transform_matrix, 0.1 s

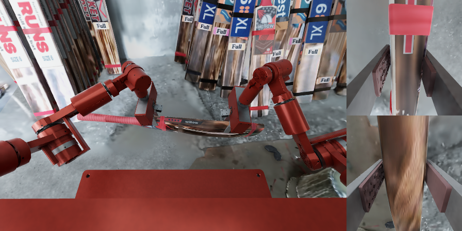R 502 -234 174, 8 6 -99, 99 -11 7, 44. L 540 79 163, 4 -18 -98, -99 9 -5, 29. Base. Camera 114 -2 787, 59 0 -81, 0 -100 0
right matrix: 0.104 0.992 0.077 0.502 0.992 -0.109 0.064 -0.234 0.072 0.070 -0.995 0.174; gripper: 0.044
left matrix: -0.094 -0.995 0.038 0.540 -0.981 0.086 -0.176 0.079 0.172 -0.054 -0.984 0.163; gripper: 0.029
base: 0.000 0.000 0.000

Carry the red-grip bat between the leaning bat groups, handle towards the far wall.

right matrix: 0.106 0.992 0.075 0.502 0.992 -0.111 0.064 -0.234 0.072 0.068 -0.995 0.174; gripper: 0.000
left matrix: -0.096 -0.995 0.039 0.540 -0.980 0.087 -0.176 0.079 0.172 -0.055 -0.984 0.163; gripper: 0.000
base: 0.000 0.008 -0.020
